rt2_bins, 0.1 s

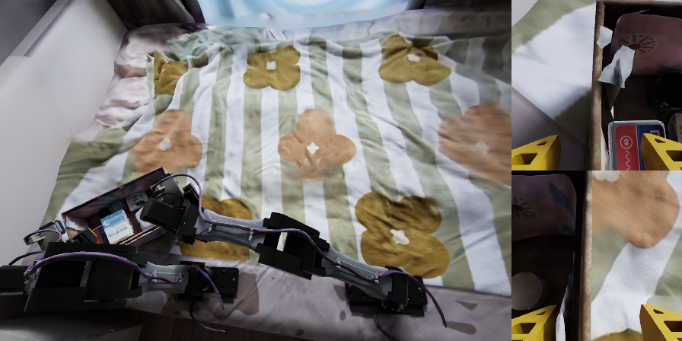R 247 347 104, 71 43 -56, 53 -85 3, 49. L 93 627 125, 66 43 -61, 54 -84 -2, 49. Camera -1 9 792, 42 12 -90, 5 -99 -11

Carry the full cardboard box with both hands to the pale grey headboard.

0 128 128 135 127 128 128 117 128 128 135 128 128 128 118
